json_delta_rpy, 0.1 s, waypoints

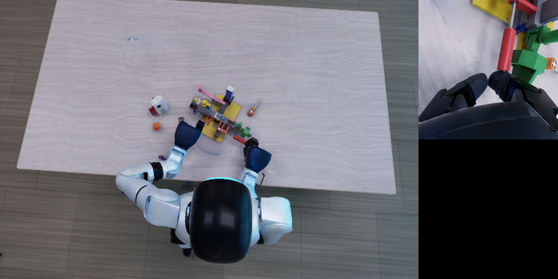R 231 -119 32, 52 21 -83, 85 -24 47, 0, tips -14 88 123, -12 94 121, -51 51 54. L 282 96 53, 46 -5 -89, 68 -62 39, 49, tips 6 52 128, 6 111 134, 43 43 56. Camera 31 27 996, 23 1 -97, 3 -100 0

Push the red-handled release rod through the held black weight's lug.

{"right": {"rotation": {"roll": -0.3, "pitch": 0.0, "yaw": 0.1}, "thumb": {"thumb_x": 0.0, "thumb_y": 0.4, "thumb_z": -0.2}, "index": {"index_x": -0.1, "index_y": 0.3, "index_z": 0.1}, "middle": {"middle_x": 0.0, "middle_y": 0.0, "middle_z": -0.1}}, "left": {"position": {"x": 9.5, "y": 15.3, "z": 0.0}, "rotation": {"roll": -6.9, "pitch": 8.5, "yaw": 9.7}, "grip": 0.74, "thumb": {"thumb_x": 1.1, "thumb_y": -4.0, "thumb_z": 0.1}, "index": {"index_x": 0.9, "index_y": 4.1, "index_z": 0.4}, "middle": {"middle_x": 0.0, "middle_y": 0.0, "middle_z": -0.1}}}
